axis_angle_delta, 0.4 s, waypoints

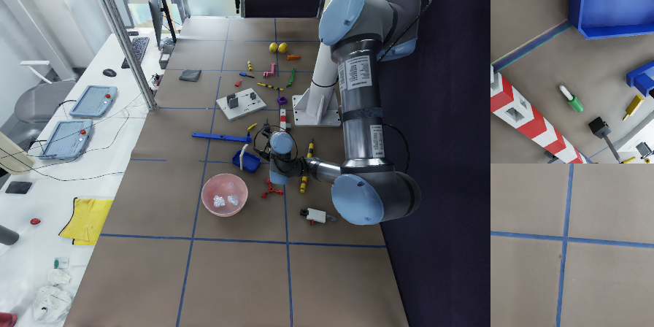R 500 -848 199, 2 4 -100, 8 -100 -4, 87. L 260 332 127, 1 -71 -71, 88 -34 35, 88. Camera 360 1117 1016, 3 -58 -82, -100 -4 -2

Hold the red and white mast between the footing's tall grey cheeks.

left position: -4.8 4.2 -5.5; rotation: -0.24 0.80 0.55 27.9
